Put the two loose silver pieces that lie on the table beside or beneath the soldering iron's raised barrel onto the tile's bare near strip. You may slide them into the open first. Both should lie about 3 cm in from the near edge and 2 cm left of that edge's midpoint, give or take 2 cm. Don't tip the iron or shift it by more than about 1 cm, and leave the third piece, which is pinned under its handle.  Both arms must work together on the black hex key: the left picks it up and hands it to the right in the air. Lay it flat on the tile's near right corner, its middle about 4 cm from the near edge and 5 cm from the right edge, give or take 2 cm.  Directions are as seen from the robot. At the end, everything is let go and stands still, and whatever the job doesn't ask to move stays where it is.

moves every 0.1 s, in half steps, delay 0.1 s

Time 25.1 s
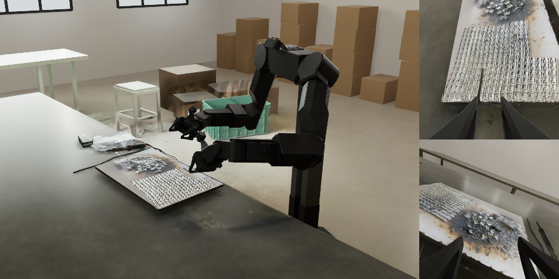C519 R460657727445505416420467550063e545658817 L482657630440566546574524562028e583627609

R491496490505488508500 L468470571498514512500
R491498490505488508494 L470470570498514512500
R496496482505482510494 L468468571495514515500
R490490481506480513500 L460460592493518519500
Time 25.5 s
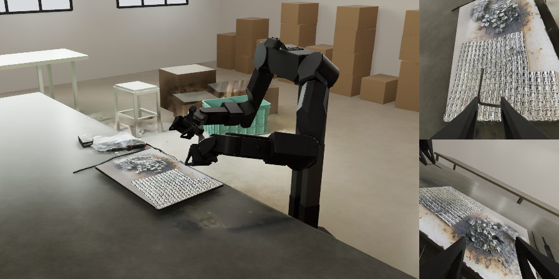C519 R460655723456503410417460540057e538655818 L478655640439564546576532556028e580630612

R488494491503488510500 L470468578497514514500
R491498488505486508495 L473470575496516518500
R496498482506478513495 L473472575490520522500
R489488483505480515500 L473470586493522519500
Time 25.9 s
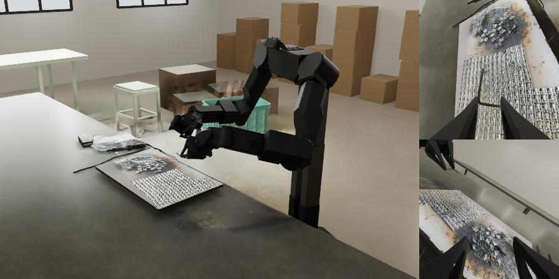C519 R461652719468500405417452528052e531652818 L473652650436560547576544547028e576632615

R486488486506482513494 L474468595493522521500
R494494481506476513494 L474468590489522524500
R490494481506480513500 L480472586493522521500
R487490483506482513495 L480472591493522521500
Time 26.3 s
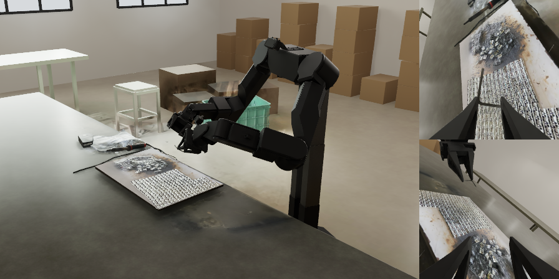C519 R460649715483499401419443515046e522647817 L470649664435556551575556534028e571634618

R492494480507476515494 L477472592490520522500
R491494484506482513500 L484474586493520519500
R488492481506480513494 L486474580495518515500
R498496476507472517495 L486478563493514514500
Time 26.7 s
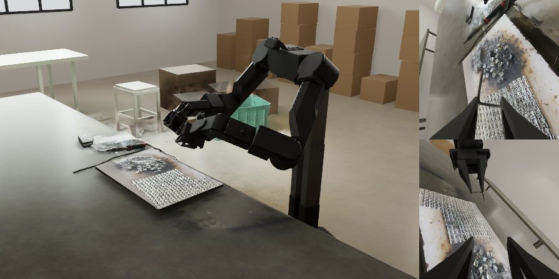C519 R461647711500500400424435500037e513642814 L467648675434553553571566523028e567634621

R492492459506482513500 L489478549498512512500
R494490453504494506500 L495482538500508506500
R505496451 L494486521
R509496452500496500500 L494486521
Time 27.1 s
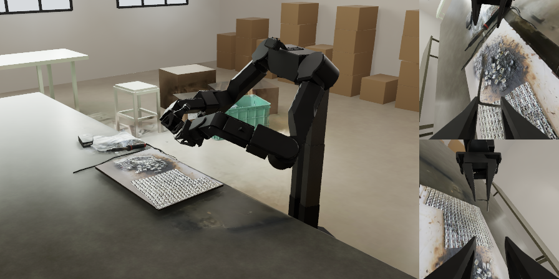C519 R460645704508503400429430492035e507638809 L467647678433551554569569520028e565634622

R503496469 L494486521501506503500
R498498476 L494486521501506503500
R499502478 L493486519
R503500475 L493486519
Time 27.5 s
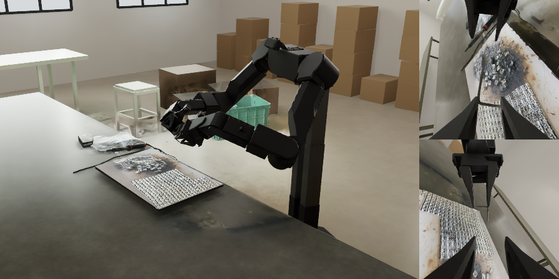C519 R461644699508503400429430492035e506639805 L467647679434551555569569520028e565634622

R503498475 L493486519
R501498479 L494490517
R501500479 L496492516
R501500479 L496492516
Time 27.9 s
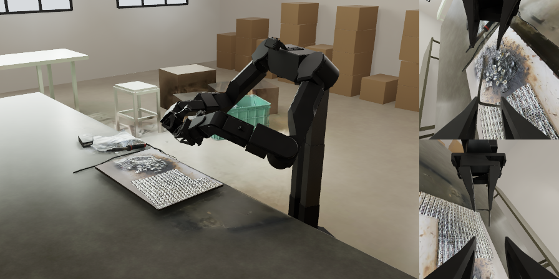C519 R462644696509503400429430492035e505640803 L466646679434551555569570519028e565634622

R499500485 L495492515
R499500491 L496492516
R498502495 L496492516
R498502495 L496492516
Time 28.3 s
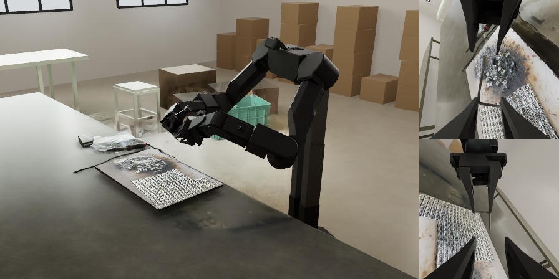C519 R462644695509503400429430492035e505640802 L466646679434551555569570519028e564634622

R498502495 L496492516
R498502495 L496492516
R500498494 L496494511
R501498496 L498496506
hold
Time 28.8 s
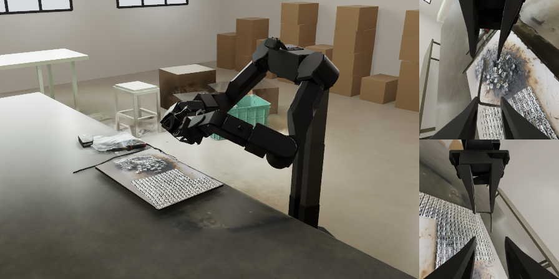C519 R461644694509503400429430492035e505640801 L466645681434550556569570518028e564634622

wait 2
R502500488
R505500481
R506500477498500499500
R504500484
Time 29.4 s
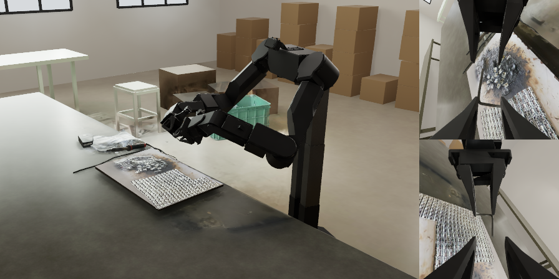C519 R462644691509503400429430492035e505640800 L466645681434550556569570518028e564634622

R502502488
R500502487
R502500484
R502500484
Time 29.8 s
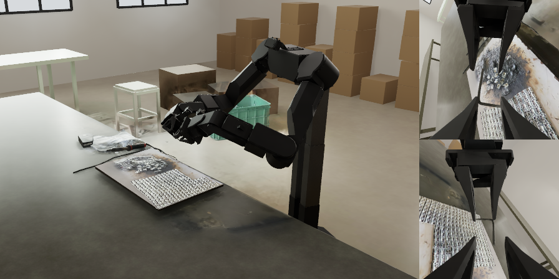C519 R463644689509503400429430492035e505641798 L466645681434550556569570518028e564634622

R501500492
hold
hold
hold
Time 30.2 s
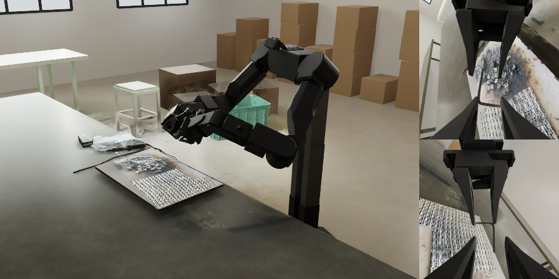C519 R463644688509503400429430492035e504641797 L466645681434550556569570518028e564634622

R498502499500502500465
R497502501500502500465
R500502500500500500480
R500500500500500500491
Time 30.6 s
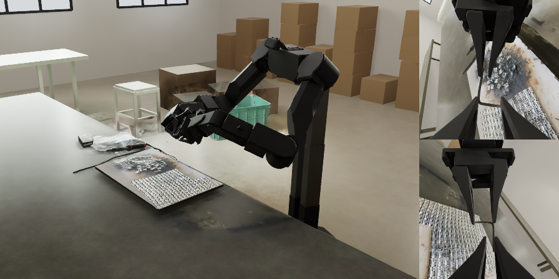C519 R463644688508503400429430492009e504641797 L466645681434550556569570518028e564634622

R500502500500500500491
R500500500500500500491
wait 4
L500502500500500500519
L500500500500500500519
L500500500500500500513
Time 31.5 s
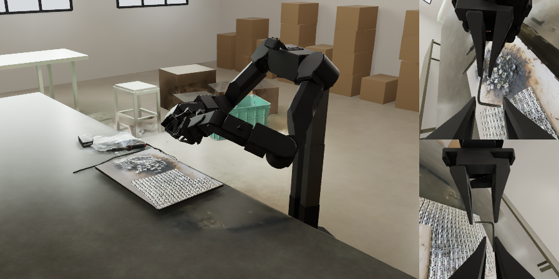C519 R463644688508503400429430492009e504641797 L466645681434550556569570518045e564634622

hold
hold
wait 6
L506500477
L513500452
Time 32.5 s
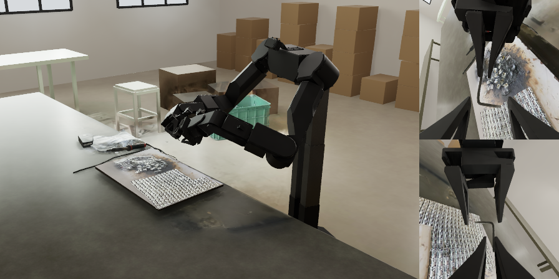C519 R463644688508503400429430492009e504641797 L466644682435549558569570518046e565633621

R498502518 L529504425502492501500
R493504538 L543508409502486501500
R491506550 L553506424506488502500
R478508562505510498491 L564512447508488501500
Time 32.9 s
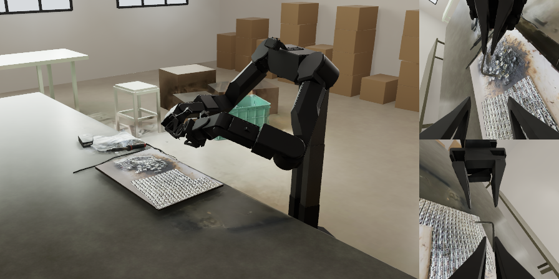C519 R462644691509503400429430492009e505641799 L472645670432547556567570523046e574633617

R476508561506516494491 L571506456512486502500
R483504558505516493491 L579506458511484504500
R481502553505518493491 L581508457509484503500
R478502549507522492491 L580506461509484503500
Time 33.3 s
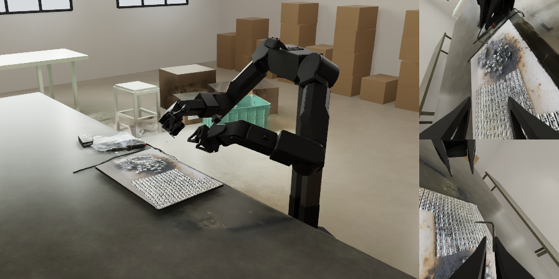C519 R456645701497507400425434498009e507641806 L485645663425539554562569538046e591636614

R477502547507522492491 L577504462509484503500
R479500548507522492491 L579504463510484502500
R475500551507524492491 L581504463510486502500
R479498548506522494491 L574502465509486503500
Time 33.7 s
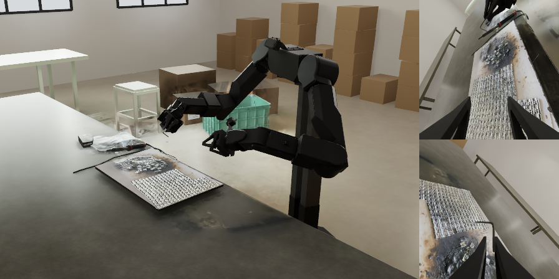C519 R450646708481514403421439507009e511642809 L498646657418532548556566551046e610637614

R472500554510526491491 L564504470508488503500
R466500560510530489491 L556502475506490502500
R463500567510532489491 L537500481
R463502567511534487491 L519498488
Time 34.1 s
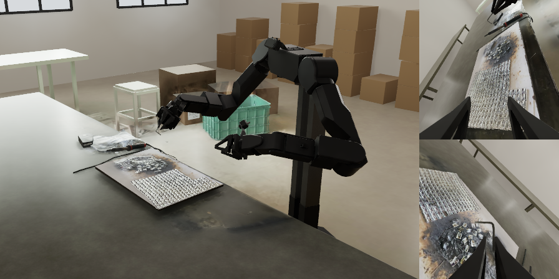C519 R442647718463525411419445519009e514644812 L508647653415528544551563559046e622636615

R464500566512534490491 L507494492
R465496562512532490491 L505492491
R467496561510532489491 L505494491
R465498562510532489491 L505494491
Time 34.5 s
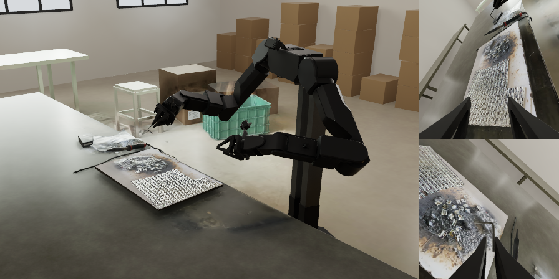C519 R433648730445538426420450534009e517645813 L508647653415528544551563559046e624636615

R466500558510532489491 L504498495
R464500557510532489491 L503498497
R465496555509532488491 L503498497
R462494552509532488491 L504498495
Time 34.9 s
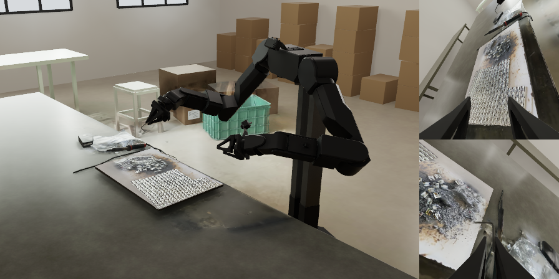C519 R426650743433551446425453547009e517645813 L508647653415528544551563558046e624635615

R457488548508532490491 L504498495
R454490551508534490491 L504500495
R453500547509534488491 L504498495
R453506542511534487491 L504500495
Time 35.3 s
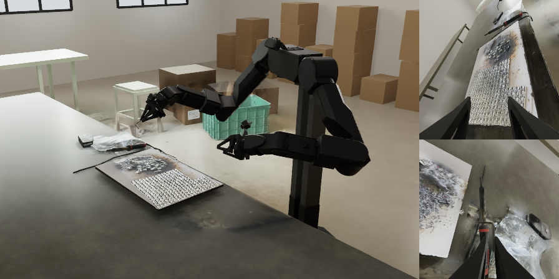C519 R418650753427561467435455561009e513644810 L508647653415528544551563558046e624635615

R453508530517514495491 L504498495
R455510520520492503491 L504500495
R456522520528482504491 L504498495
R454524534532480505491 L504500495
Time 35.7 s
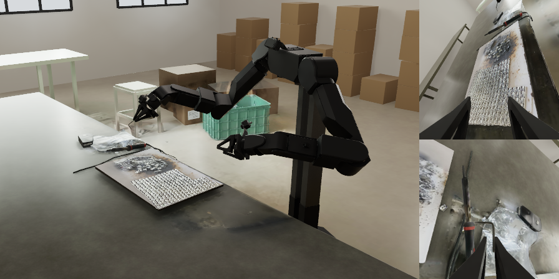C519 R409652755427563475435446554009e507639808 L508647653415528544551563558046e624635615

R454522528531480507491 L504500495
R452524521531480507491 L504500495
R456530516532478505491 L504500495
R455530520532478505491 L504500495
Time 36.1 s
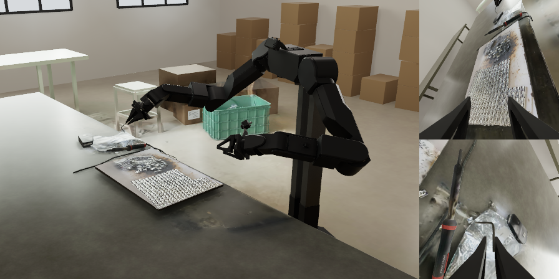C519 R400656755426563475432432529009e500629809 L508647653415528544551563558046e624635614

R463534525528484504491 L503500497
R470536525523490502491
R480542520513494500491
R486542516
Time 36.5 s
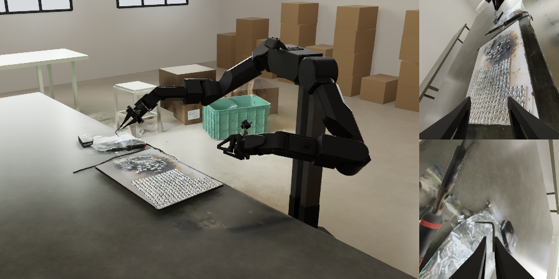C519 R394662757427564476433427512009e495623807 L508646652415528544551564558046e624635614

R491538512
R496528501
R497518497
R496514501
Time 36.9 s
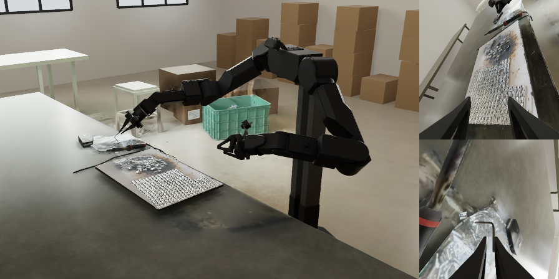C519 R393668758427565477432428512009e494622806 L509646652415528544551564558046e624635614

R497516503
R498518499
R498516499
R498516499
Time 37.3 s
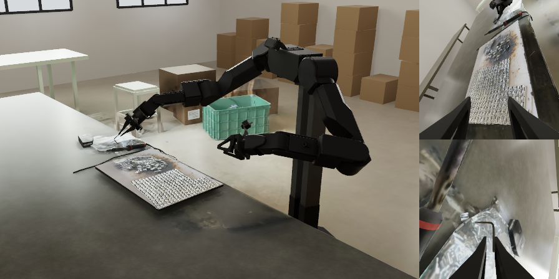C519 R392671758427564477432428512009e493623804 L509646652415528544551564558046e624635614

R497510501
R497504501
hold
R498496499
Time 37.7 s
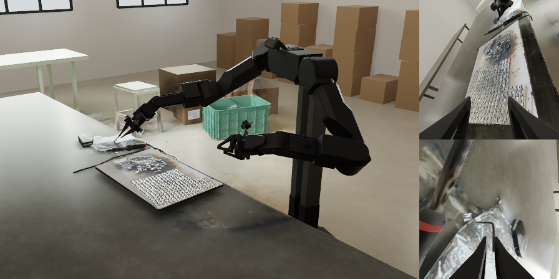C519 R392672759427565477432428512009e493623803 L509646652415528544551564558046e624635614

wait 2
R487508495501504503491
R477516494502508505491
R484520490
R490522492500504500491
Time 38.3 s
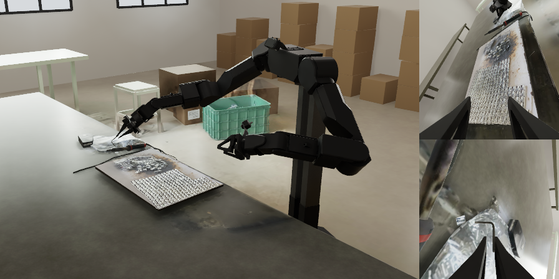C519 R389674756425563480434426514009e492622799 L509646652415528544551564558046e624635614

R487520506501506503491
R490518505
R496518501
R495516502
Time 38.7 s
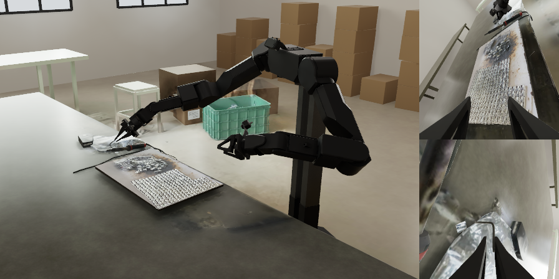C519 R387677757423562481436425515009e490622795 L509646652415528544551564558046e624635614

R498512506
R500514506
R499514504
R501514503
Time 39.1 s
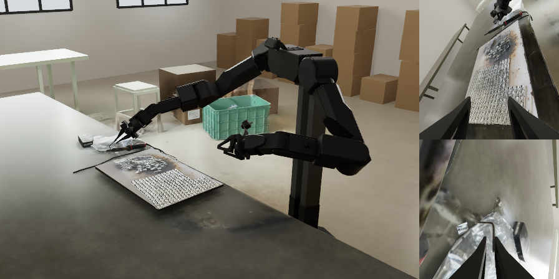C519 R386679757423562482436425516009e490621794 L509646652415528544551564558046e624635614

R502506501
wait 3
R501502503
R502508505
R507512509
